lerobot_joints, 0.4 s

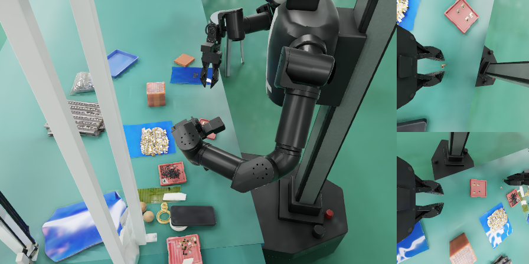R joints -6 -51 26 -130 18 53 75, 335 -197 88, 5 37 -93, 99 -15 0, 24. L joints -11 43 -27 -98 -30 -33 -97, 273 211 21, -30 -18 -94, -50 87 0, 31. Camera 159 1028 1083, 12 -68 -73, -98 -18 0
{"right_j1.pos": -6.3, "right_j2.pos": -50.8, "right_j3.pos": 26.2, "right_j4.pos": -130.1, "right_j5.pos": 18.3, "right_j6.pos": 53.2, "right_j7.pos": 74.9, "right_grip.pos": 26, "left_j1.pos": -11.4, "left_j2.pos": 42.6, "left_j3.pos": -26.8, "left_j4.pos": -97.6, "left_j5.pos": -29.7, "left_j6.pos": -33.3, "left_j7.pos": -96.5, "left_grip.pos": 33}

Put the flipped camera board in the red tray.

{"right_j1.pos": -6.3, "right_j2.pos": -50.8, "right_j3.pos": 26.2, "right_j4.pos": -130.1, "right_j5.pos": 18.3, "right_j6.pos": 53.2, "right_j7.pos": 74.9, "right_grip.pos": 27, "left_j1.pos": -8.9, "left_j2.pos": 43.3, "left_j3.pos": -25.1, "left_j4.pos": -99.9, "left_j5.pos": -30.7, "left_j6.pos": -29.2, "left_j7.pos": -94.7, "left_grip.pos": 34}
